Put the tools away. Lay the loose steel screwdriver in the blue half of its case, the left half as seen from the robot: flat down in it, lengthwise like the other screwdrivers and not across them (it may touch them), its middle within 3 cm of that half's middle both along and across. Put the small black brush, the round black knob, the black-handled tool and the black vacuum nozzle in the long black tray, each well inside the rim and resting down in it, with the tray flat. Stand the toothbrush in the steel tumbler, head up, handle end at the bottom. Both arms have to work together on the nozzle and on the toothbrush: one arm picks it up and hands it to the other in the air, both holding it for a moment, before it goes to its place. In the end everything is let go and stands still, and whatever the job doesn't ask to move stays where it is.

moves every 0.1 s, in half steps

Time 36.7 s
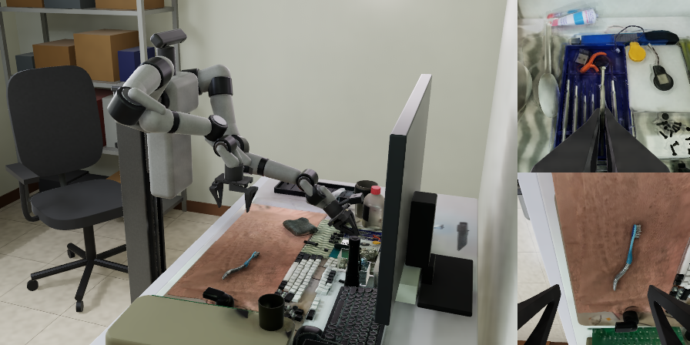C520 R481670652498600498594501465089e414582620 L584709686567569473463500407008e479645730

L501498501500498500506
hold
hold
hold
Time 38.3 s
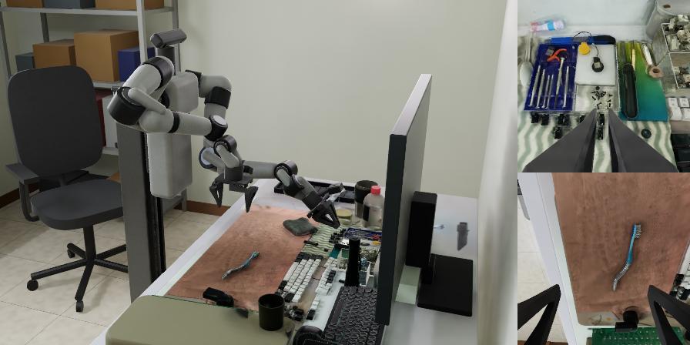C520 R481670652498600498594501465089e414582620 L565695673569567473464500407012e460654725

L476506476
L486504485
L487508488500500497500
L487506488
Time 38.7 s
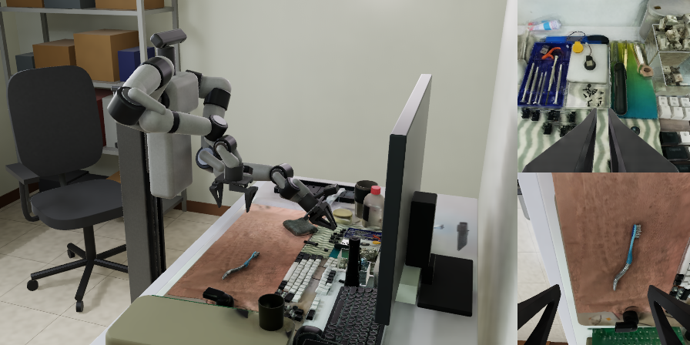C520 R481670652498600498594501465089e414582620 L562695669571565474466500406012e457654724

L482508484e481498486
L487508488e482496484
L486504482
L489504482
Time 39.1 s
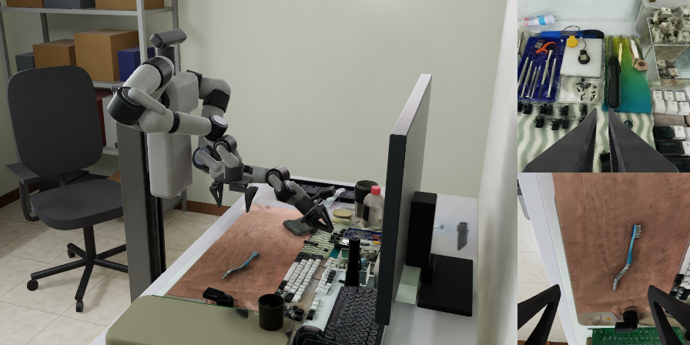C520 R481670652498600498594501465089e414582620 L559696668572565475467500406012e455654722

L489504485499502499500
L489504488
L494504492
hold
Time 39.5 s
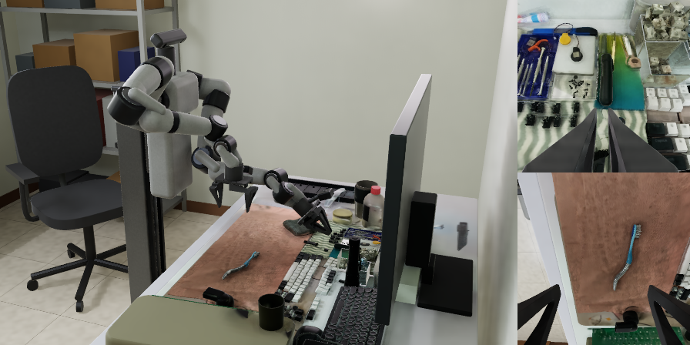C520 R481670652498600498594501465089e414582620 L558697666571565474466499406012e454654721

hold
hold
hold
hold
hold
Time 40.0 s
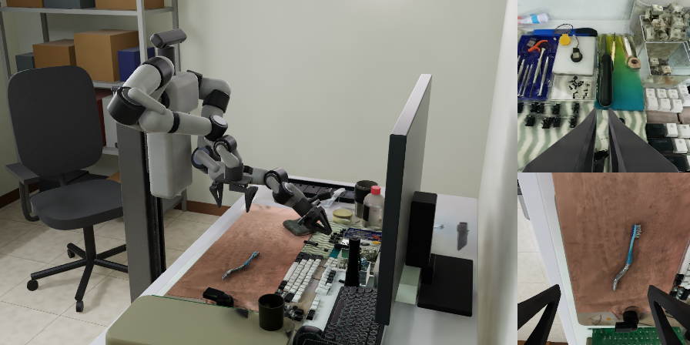C520 R481670652498600498594501465089e414582620 L558697666572565474466500406012e454653721

L504506498500500497525
L511510496500500497525
L522520493500502500515
L534522492
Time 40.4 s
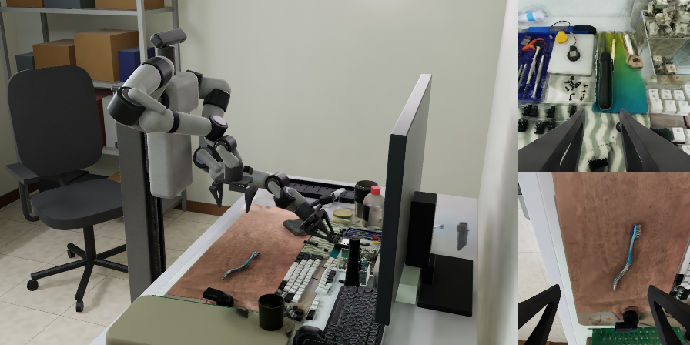C520 R481670652498600498594501465089e414582620 L559700665572564474466500406035e456653721

L533516487
L527510484
L523508489
L514502491
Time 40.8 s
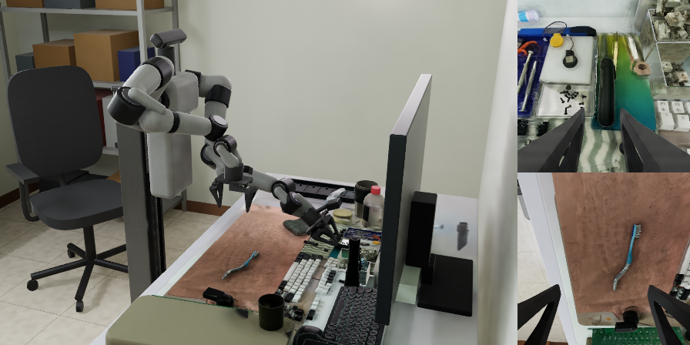C520 R481670652498600498594501465089e414582620 L565704663572564474466501406036e463649719

L509502492
L511506494
L512508495
L514506493
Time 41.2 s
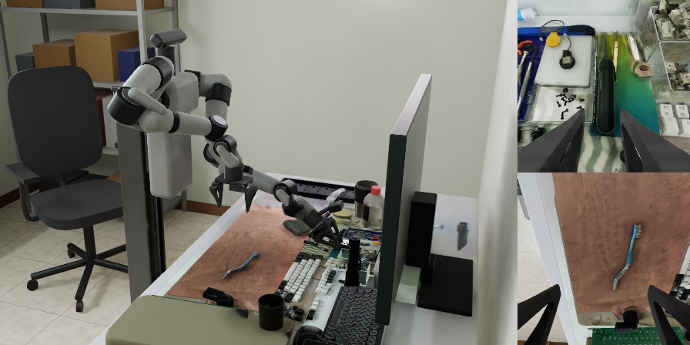C520 R481670652498600498594501465089e414582620 L566706663572564474466501406036e465647718

L515502492
L514502493
L510500495
L505496497e512498508
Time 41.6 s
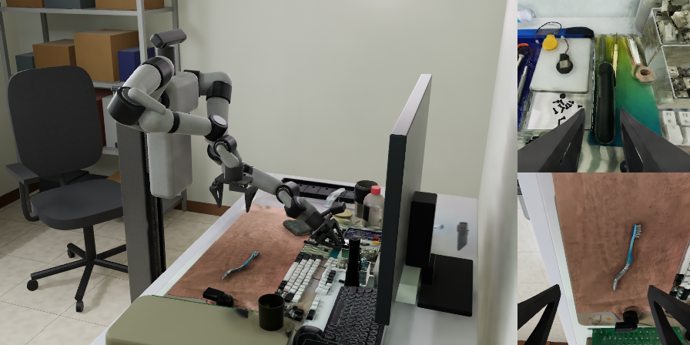C520 R481670652498600498594501465089e414582620 L568707661572564473465500406036e468645718

L504498498e506502508
L504500504
L502502504
hold
